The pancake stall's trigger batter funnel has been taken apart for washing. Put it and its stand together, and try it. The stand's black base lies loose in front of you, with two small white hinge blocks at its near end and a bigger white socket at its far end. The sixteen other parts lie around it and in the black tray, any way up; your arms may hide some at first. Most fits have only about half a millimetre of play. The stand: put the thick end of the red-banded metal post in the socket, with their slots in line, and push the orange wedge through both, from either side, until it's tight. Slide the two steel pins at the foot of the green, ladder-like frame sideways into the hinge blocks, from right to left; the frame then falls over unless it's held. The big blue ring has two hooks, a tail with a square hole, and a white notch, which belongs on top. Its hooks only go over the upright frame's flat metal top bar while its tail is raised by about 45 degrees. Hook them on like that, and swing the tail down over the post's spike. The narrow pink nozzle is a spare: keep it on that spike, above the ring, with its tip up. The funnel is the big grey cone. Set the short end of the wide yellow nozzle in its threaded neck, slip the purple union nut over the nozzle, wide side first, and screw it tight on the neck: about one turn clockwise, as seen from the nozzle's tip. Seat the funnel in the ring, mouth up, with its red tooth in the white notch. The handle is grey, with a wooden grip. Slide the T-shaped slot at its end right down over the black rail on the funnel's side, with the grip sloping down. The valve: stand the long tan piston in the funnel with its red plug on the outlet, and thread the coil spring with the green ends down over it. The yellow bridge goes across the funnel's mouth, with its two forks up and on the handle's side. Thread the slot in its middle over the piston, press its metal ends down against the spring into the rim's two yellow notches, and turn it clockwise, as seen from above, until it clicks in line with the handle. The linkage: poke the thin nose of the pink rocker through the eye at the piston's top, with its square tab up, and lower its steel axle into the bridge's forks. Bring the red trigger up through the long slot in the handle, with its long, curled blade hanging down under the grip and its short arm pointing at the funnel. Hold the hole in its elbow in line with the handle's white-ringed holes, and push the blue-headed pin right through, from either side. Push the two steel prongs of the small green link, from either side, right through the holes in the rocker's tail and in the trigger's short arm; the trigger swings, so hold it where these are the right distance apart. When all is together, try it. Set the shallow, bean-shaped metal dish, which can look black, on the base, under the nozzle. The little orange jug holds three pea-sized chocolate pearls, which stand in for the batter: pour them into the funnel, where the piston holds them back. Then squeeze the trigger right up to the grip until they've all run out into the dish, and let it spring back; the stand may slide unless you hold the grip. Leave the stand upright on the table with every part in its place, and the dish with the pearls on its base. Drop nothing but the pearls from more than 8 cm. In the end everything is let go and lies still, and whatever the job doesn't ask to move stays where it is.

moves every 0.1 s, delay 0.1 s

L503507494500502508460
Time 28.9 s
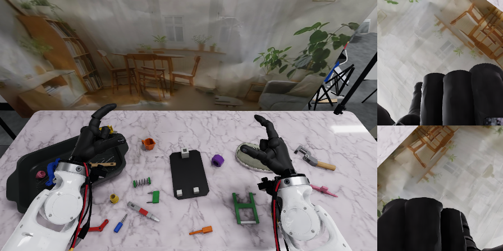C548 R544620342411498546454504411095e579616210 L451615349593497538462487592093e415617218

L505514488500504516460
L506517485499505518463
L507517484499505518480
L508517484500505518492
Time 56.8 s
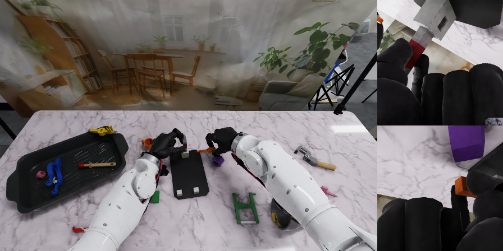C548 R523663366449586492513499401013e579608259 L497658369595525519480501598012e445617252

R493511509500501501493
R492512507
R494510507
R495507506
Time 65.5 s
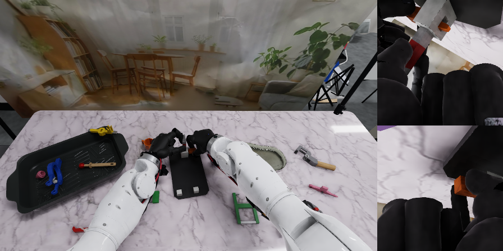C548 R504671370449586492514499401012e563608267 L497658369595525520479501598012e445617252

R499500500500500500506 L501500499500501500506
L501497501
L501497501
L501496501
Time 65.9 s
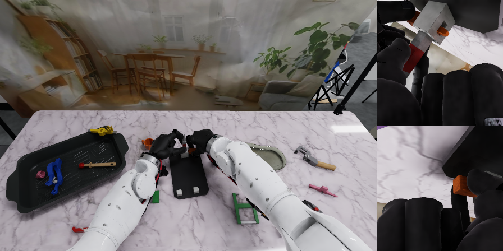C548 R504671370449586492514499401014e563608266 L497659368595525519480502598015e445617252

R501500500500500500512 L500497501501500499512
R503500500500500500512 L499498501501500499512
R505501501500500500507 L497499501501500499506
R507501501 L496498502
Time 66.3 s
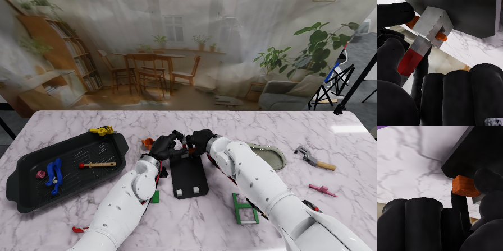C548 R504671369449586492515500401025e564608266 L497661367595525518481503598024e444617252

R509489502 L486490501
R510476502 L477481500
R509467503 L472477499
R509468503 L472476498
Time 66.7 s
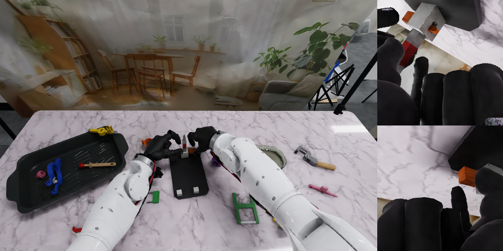C548 R507664370450586491515499401025e567608266 L490658366595525518481503598024e441618249

R506481502 L483483500
R503493501 L493489502
R502500500 L500493502
R503501500 L500494502
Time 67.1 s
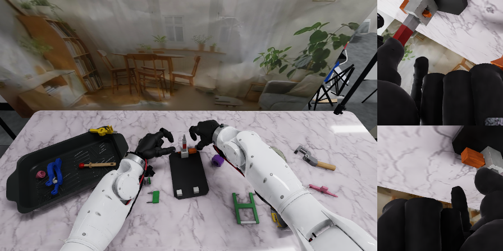C548 R508659370449586492515500401025e570607265 L486655366595525518481503598024e438619246

R503500500 L499494503
R503500500 L499494503
R503501500 L500494503
R503501501 L500493503
R503501501 L500493503
R503501500 L500493503
R502500500 L500493503
R502500501 L500493503
R502500501 L499494502
R502500500 L500495501
R502500500 L499497501
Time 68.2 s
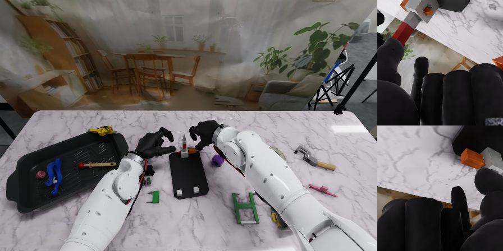C548 R508659370449586492515500401025e570607265 L486654366595525518480502598024e438619246

R502500501
R503500501
R503501500
R503501500
R503500501
R503500501
R503501501
R503501500
R502500500
R502500501
R502500501
R502500500
R511501488500501495500 L494499498498503505500
R519502476501502491500 L487498497496506509500
R521503469501502489500 L484496497496506510500
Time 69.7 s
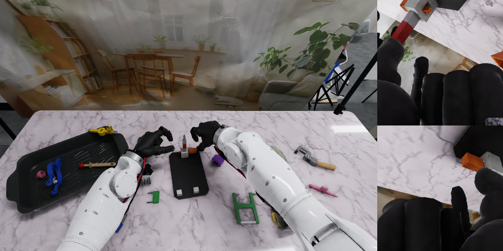C548 R512659366455589493513499401025e574608261 L483653365594531514484504599024e435619246

R518503468501501489500 L486496496496507510500
R518501468501501489500 L486495496496507510500
R518502468501501489500 L486495497496507510500
R518502468501501490500 L486495497496507510500
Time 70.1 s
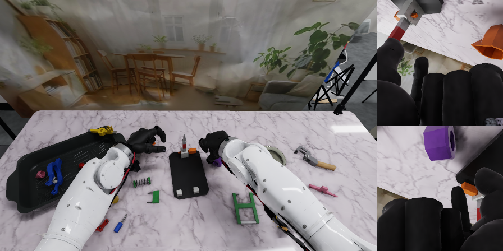C548 R520660354470595495510499401025e583610252 L476652364589545502493509599024e428617247

R518502468501501490500 L486495497496507510500
R519502469501502489500 L486495497496507510500
R518502468501502489500 L486495497496507510500
R518502468501501489500 L486496497495507510500
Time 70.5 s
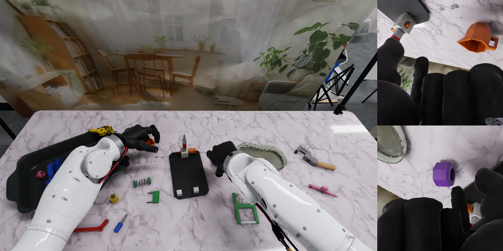C548 R528661342485599498507499400025e591608244 L470651362582557490501515599024e422615250

R518502468500501490500 L486496497495507510500
R518502468500501490500 L486496497496507510500
R519502468501501489500 L486496497496507510500
R518503468501502489500 L486497496496507510500
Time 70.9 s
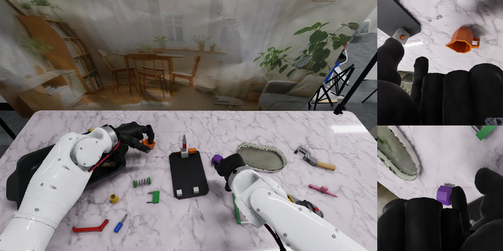C548 R537662330501600499505499400025e597606237 L464650360571567478508523597024e417611255

R518503468500502489500 L486497497496507510500
R518503467500501489500 L485498497495507510500
R518503468501501490500 L485498497495507510500
R510502480500501495500 L482498496494508512500
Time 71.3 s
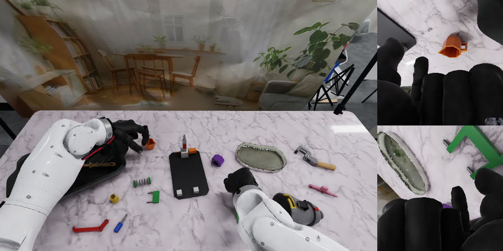C548 R544663317517599501502501400025e601603232 L458649359558574467514531594024e414606260

R502501492 L479498495493510514500
L477497496493510515500
L476498496493510515500
L477499495493510515500
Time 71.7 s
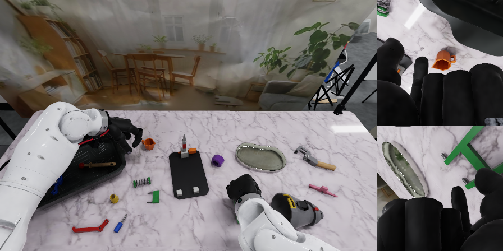C548 R545663315518598500502500400025e602602230 L449648356536580452520544588024e412600266

L477499495493510515500
L477499495493510515500
L476500495493510516500
L477501495493510516500
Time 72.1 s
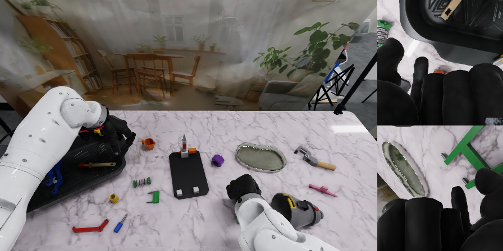C548 R545663315518598500502500400025e602602230 L439648353511579440521557579025e412594273

L478501495493510515500
L477502495493510515500
L477502495493510515500
L478502494493510515500e502484512
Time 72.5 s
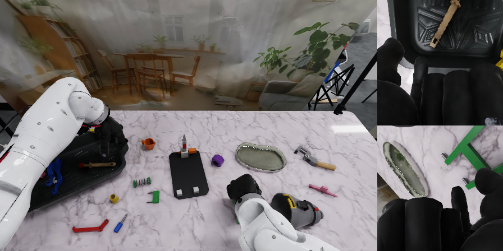C548 R545663315518598500502500400025e602602230 L429648351485573433519569570025e414589278

L477502494493510516500e501483511
L474503494493511517500
L475505494492511516500
L477506494492510515500
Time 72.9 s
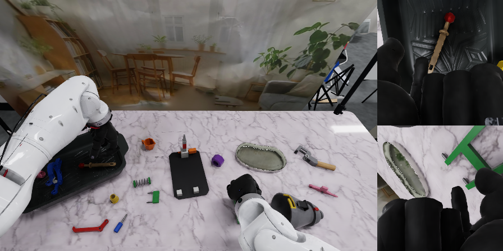C548 R545663315518598500502500400025e602602230 L420649349460560431513579560025e415584282

L477506494493509516500e505489508
L476507493493510516500e504489508
L473507494493511517500
L474508494492510516500
